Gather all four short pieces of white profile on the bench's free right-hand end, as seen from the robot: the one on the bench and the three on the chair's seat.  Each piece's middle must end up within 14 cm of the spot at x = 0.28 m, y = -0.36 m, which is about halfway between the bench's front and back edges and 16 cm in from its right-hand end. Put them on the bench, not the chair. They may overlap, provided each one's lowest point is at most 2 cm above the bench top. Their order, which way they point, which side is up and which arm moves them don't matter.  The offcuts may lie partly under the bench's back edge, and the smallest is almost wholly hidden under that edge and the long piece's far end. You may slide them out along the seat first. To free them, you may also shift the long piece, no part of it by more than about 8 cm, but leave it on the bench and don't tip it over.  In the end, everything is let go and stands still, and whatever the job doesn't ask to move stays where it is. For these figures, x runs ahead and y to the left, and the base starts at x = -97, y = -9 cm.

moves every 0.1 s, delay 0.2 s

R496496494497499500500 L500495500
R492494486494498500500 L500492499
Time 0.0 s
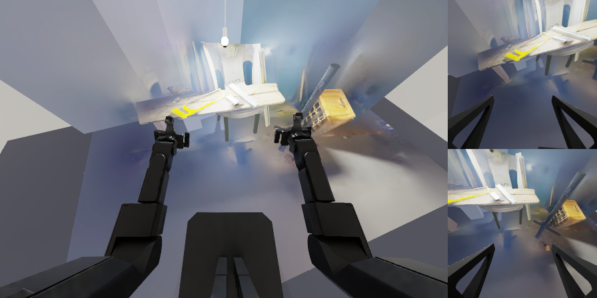C560 R575626350508551586599487499099e581605231 L441629348491555583599516500099e435605231

R483483476492495500500 L501480500
R477481465488494500500 L500471501
R472473457486492500494 L500461502
R468467453484491501494 L500455503
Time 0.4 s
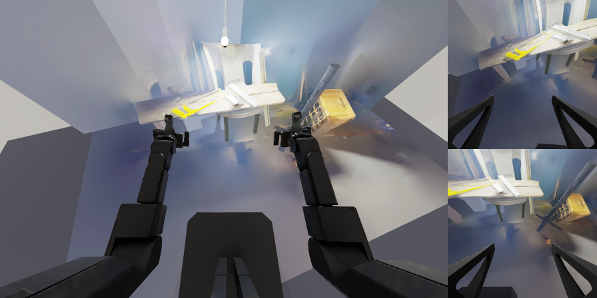C560 R570624343504562578599488504099e581605229 L442626347491557581599516500099e434605231

R467463452484491500494 L500448505504501500500
R467463453484491500500 L501446505504501500500
R467467456486491501500 L499448504504500501500
R468470460487492502500 L501450504504500500500
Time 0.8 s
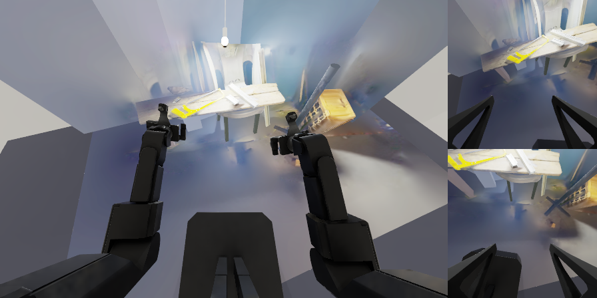C560 R558613321496585553598492520091e586602229 L441609347491558581599516499099e433604234

R475476469490492501495e643399611 L501456503504501500500
R498484468489490490495e624385620 L500460503504501500500
R502493464487493491500e570405591 L499471502
R497498464488494494500e532431565 L500478503
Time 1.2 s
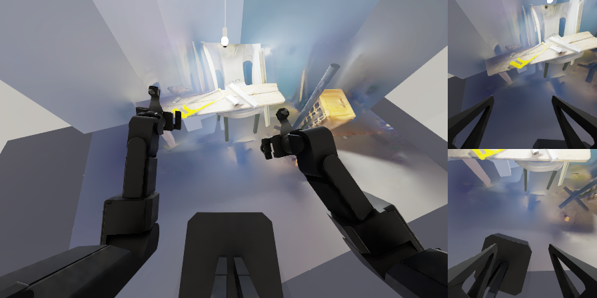C560 R545603313486589544596502527088e604591244 L442596347491557582599516499099e432603238

R501496482496495495500 L501488502
R500497495500497498500 L501494501
R500501497 L500497501
R499501498 L500497501
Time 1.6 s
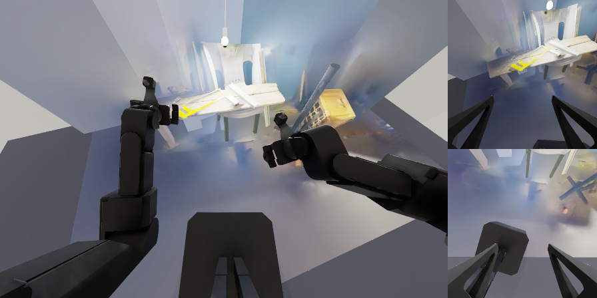C560 R545602304489594533595500532087e619568267 L442590347491556583599516500099e431602241

L500497501
L500497501
L500497501
L500497501
hold
B505498501
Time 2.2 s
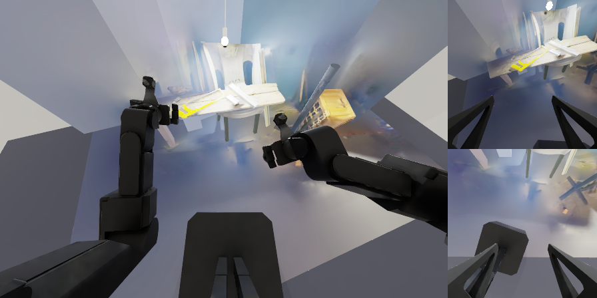C560 R545602304489594533595499533087e619568267 L442589348491555583599516499099e431602241

B510497503
B514496504
B518494505
B519493505
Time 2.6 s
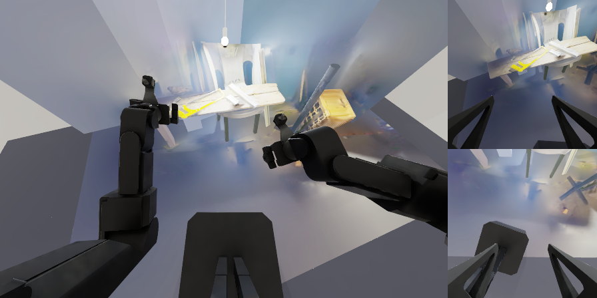C560 R545602304489594533594499533087e619568268 L441589348491555583599516500099e431602242

B520493505
B520493506
B520493506
B520493506
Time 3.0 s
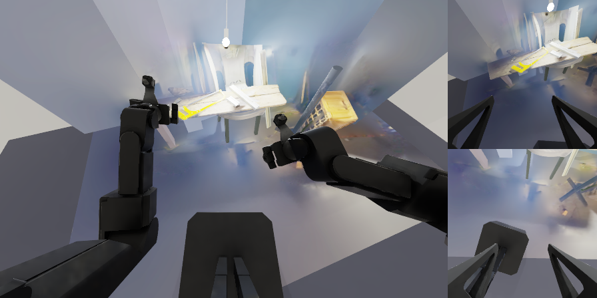C560 R543603306489594533595499533087e618569269 L440590350492555583599516499099e429603244

B519493506
B519493505
B519493505
B519493505
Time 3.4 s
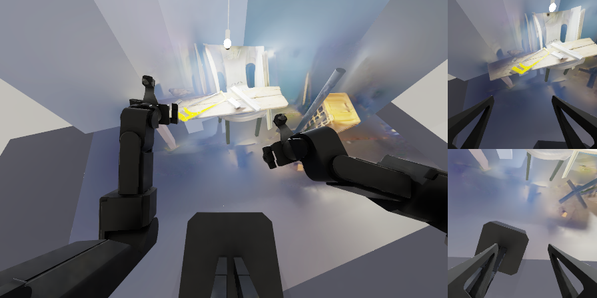C559 R542604304489594532594499534087e617570269 L438590347490555583599516501099e429604241

B520493505
B520493506
B520493506
B520493506
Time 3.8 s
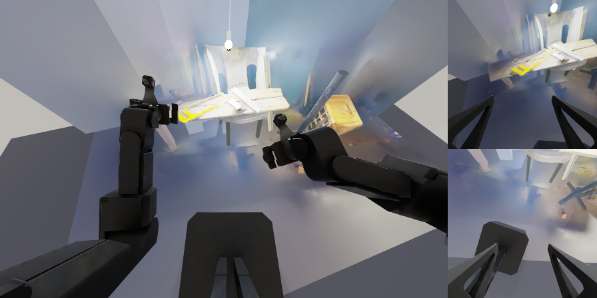C560 R544603305489594533594499533087e618569269 L440590350491555583599516500099e430603243

B519493506
B519493505
B519493505
B519493505
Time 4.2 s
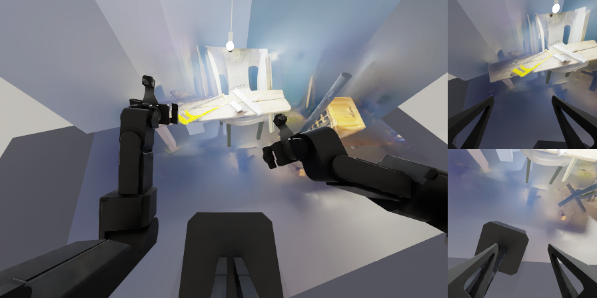C560 R545604305489594533594499533087e619570269 L441590349491555583599516500099e431604242

B520493506
B520493506
B520493506
B519493506
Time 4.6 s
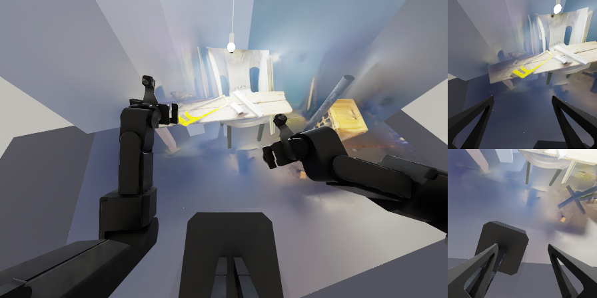C560 R542605303490594533595499532087e616571266 L439592348492555583599516499099e427605242

B519493505
B519493505
B519493506
B519494506
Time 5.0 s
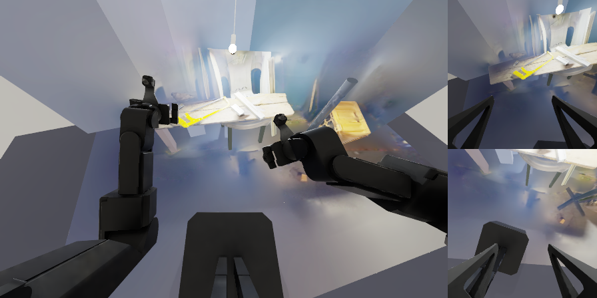C560 R539604306490594533595499532087e614570270 L436591351492555583599516499099e425604245

B520494506
B520493505
B520493505
B520493505
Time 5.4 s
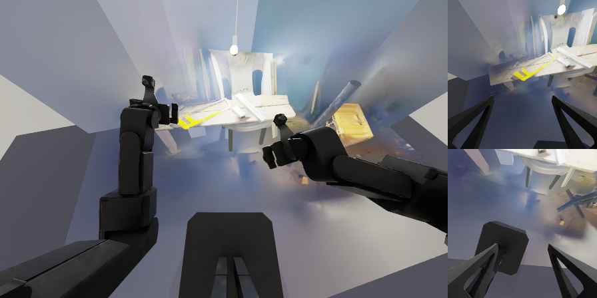C560 R537601301489594532594499534087e612567266 L433588344490555583599516501099e424601238

B519493505
B519493506
B519493506
B519493506
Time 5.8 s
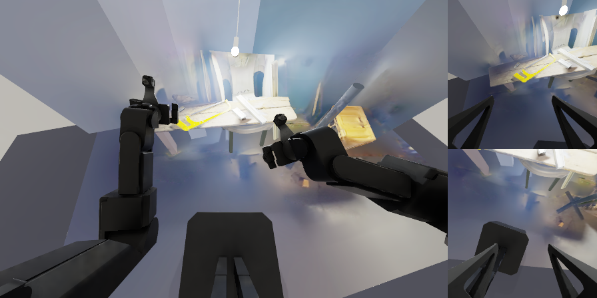C560 R542604305490594533595499532087e616570269 L438590350492555583599516499099e427604244

B519493506
B519493505
B519493505
B520493505
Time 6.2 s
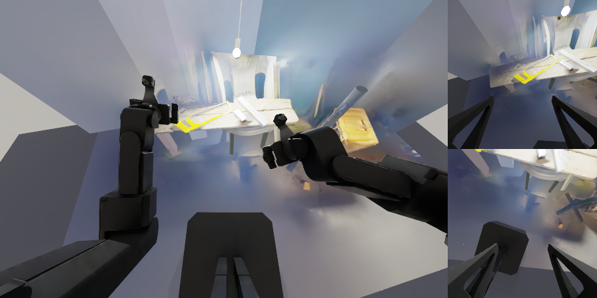C560 R543607305489594533595499533087e618573268 L440593349492555583599516499099e429607243

B520493505
B520493506
B520493506
B519493506
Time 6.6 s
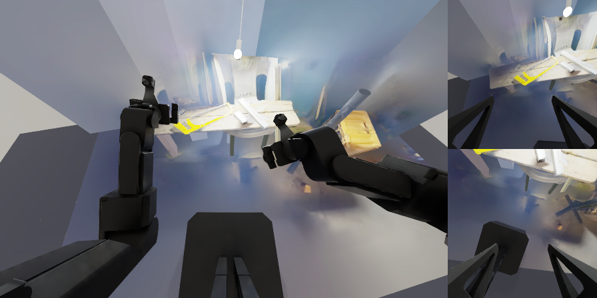C560 R543604305489594533595499533087e617570269 L440591350492555583599516499099e429604243

B519493506
B519493505
B519493505
B519493505
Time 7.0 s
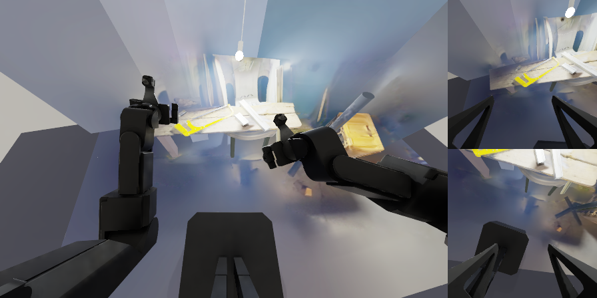C560 R544604306489594533594499533087e619570270 L441591350491555583599516500099e431604244

B519493506
B519493506
B519493506
B519493506
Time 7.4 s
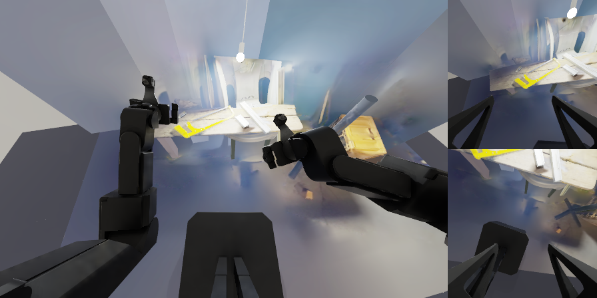C560 R544599302489594533594499533087e618565266 L440586346491555583599516500099e430599240

B520493505
B520493505
B520493505
B519493506
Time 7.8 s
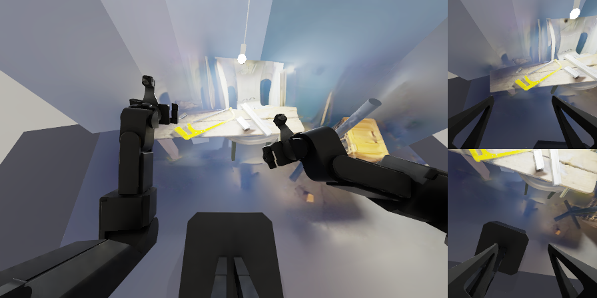C560 R544604301490594533595499532087e618570264 L440591346492555583599516499099e429604239

B519493506
B519493506
B519493506
B519493505
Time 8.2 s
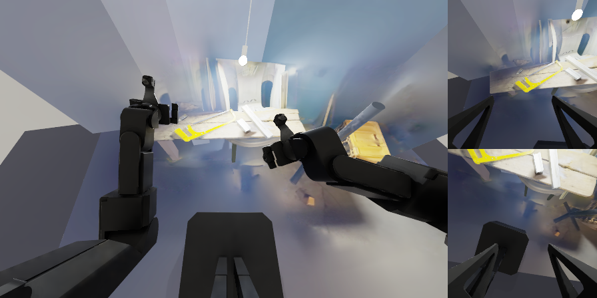C560 R545606306489594533594499533087e620572270 L442592350491555583599516500099e432606244

B519493505
B519493506
B519493505
B520493506
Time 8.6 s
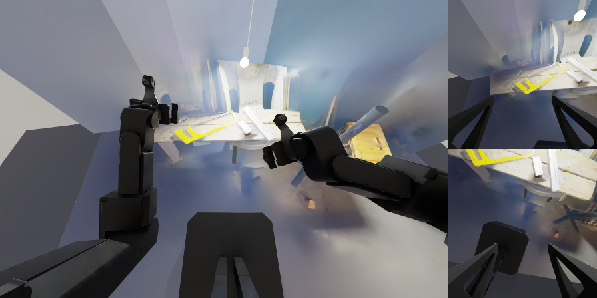C561 R544603303489594533595499532087e618569267 L440590348492555583599516499099e430603242

B520493506
B520493505
B519493505
B519493505
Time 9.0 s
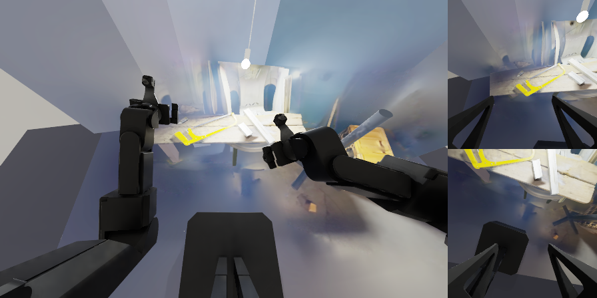C560 R543602305489594533595499533087e617568269 L440588350492555583599516499099e429602243

B519493506
B519493506
B519493506
B519493506
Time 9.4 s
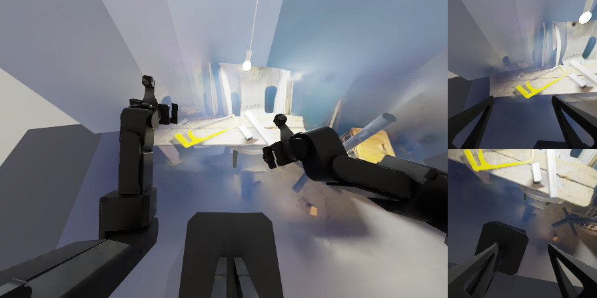C560 R543603303490594533595499532087e617569266 L440590348492555583599516499099e428603242

B519493505
B519493505
B519493505
B519493506
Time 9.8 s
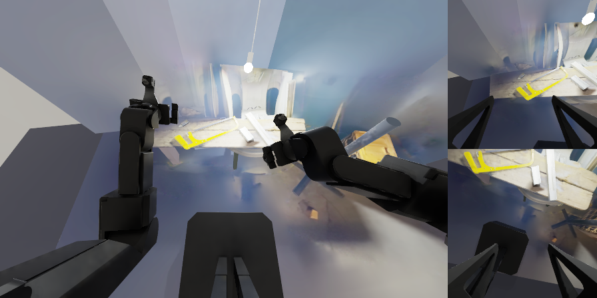C560 R541604303490594533595499532087e615570266 L438591349492555583599516499099e427604242

B519493506
B520493506
B520493506
B520493505
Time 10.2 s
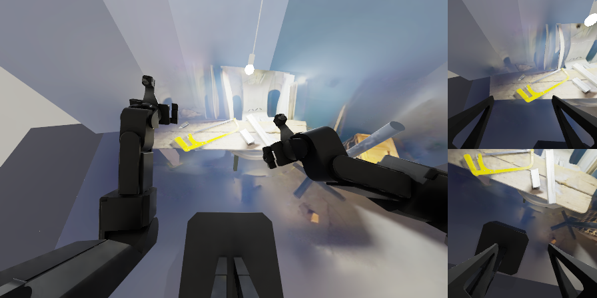C560 R543602304489594533595499533087e618568268 L440588349492555583599516499099e429602242

B519493505
B519493506
B519493505
B519493506
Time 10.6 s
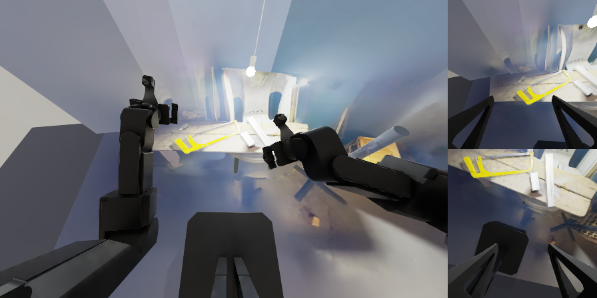C560 R543606307489594533594499533087e617572271 L439593351491555583599516500099e429606245

B519493506
B519493506
B519493505
B519493505
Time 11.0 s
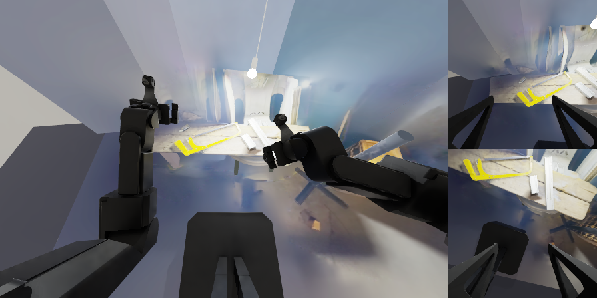C560 R541606309490594533595499532087e616572272 L438593354492555583599516499099e427606248

B519493505
B519493506
B519493506
B519493506
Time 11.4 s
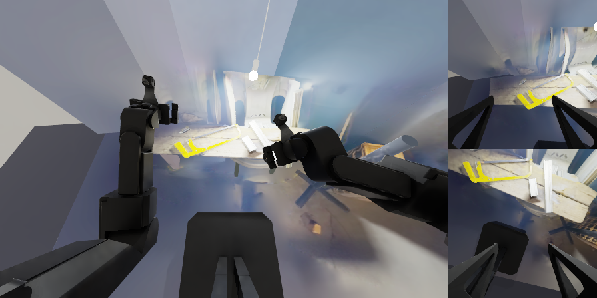C560 R548604303489594533594499533087e622570267 L444591348491555583599516500099e434604241

B519493506
B519493505
B519493505
B519493505
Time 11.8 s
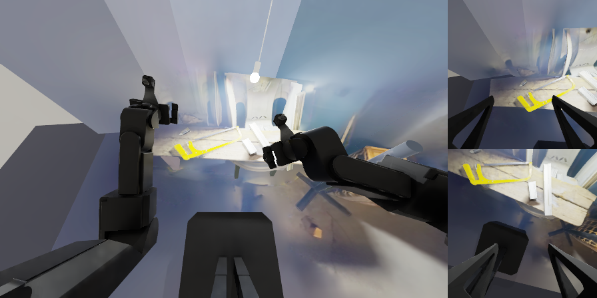C560 R545603306489594533594499533087e620569270 L442590349491555583599516500099e432603243

B519493506
B519493506
B519493506
B519493506
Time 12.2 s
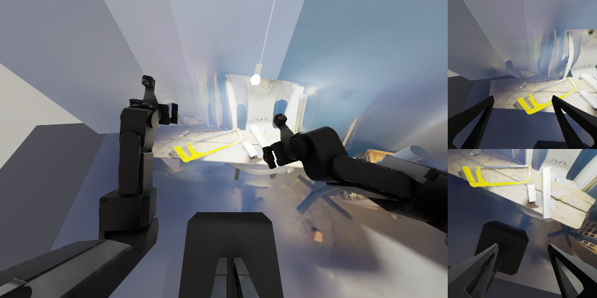C561 R545605301490594533595499532087e620571264 L442591346492555583599516499099e431605239

B519493505
B520493505
B520493505
B520493506
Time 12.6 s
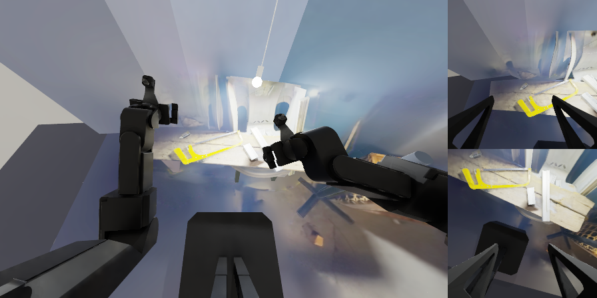C561 R542601300490594533595499532087e616567263 L440587346492555583599516498099e428601240

B519492506
B519492506
B519493506
B519493505
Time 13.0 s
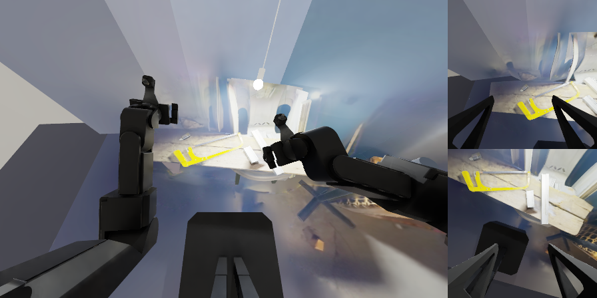C561 R545605304489594533594499533087e619571268 L441592348491555583599516500099e431605241

B519493505
B519493506
B519493506
B519493506
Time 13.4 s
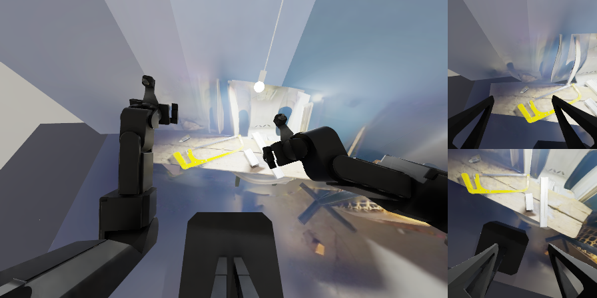C560 R544606302489594533594499533087e619572266 L441592347491555583599516500099e430606240

B519493505
B519493505
B519493505
B519493505
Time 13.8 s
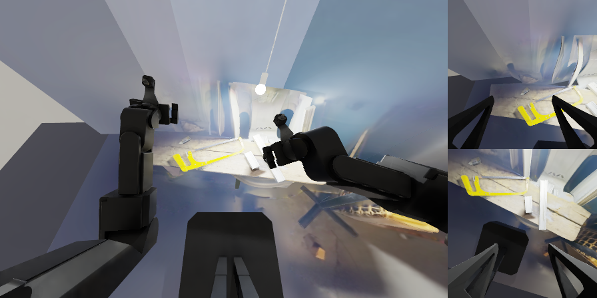C561 R544604300489594533594499533087e618570264 L440591345491555583599516500099e430604238

B519493506
B519493506
B519494506
B519494506
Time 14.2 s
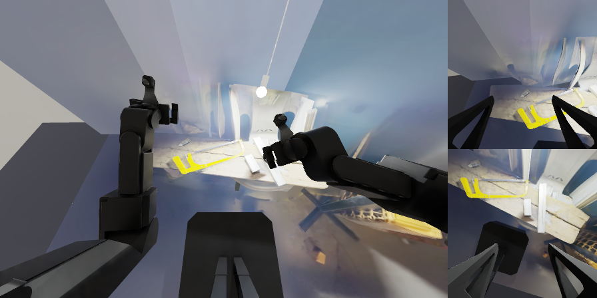C560 R542603307489594533595499533087e617569270 L439589351492555583599516499099e428603245

B519494505
B520494505
B520494506
B520494506
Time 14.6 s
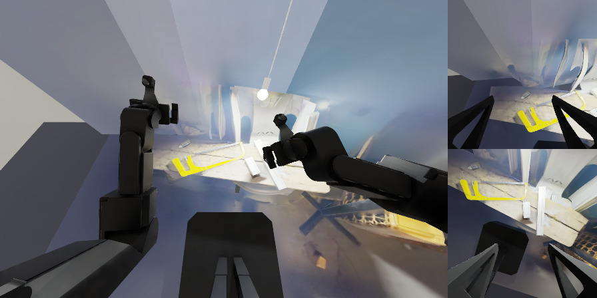C560 R543602305489594532594499533087e618568270 L439589349491555583599516500099e430602242

B520494506
B520495505
B520495505
B520495505
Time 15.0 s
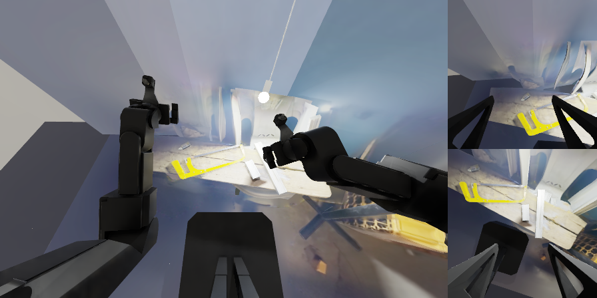C560 R542606305489594532594499534087e617572269 L439593348491555583599516500099e429606242

B520495506
B519495506
B519495506
B519496506
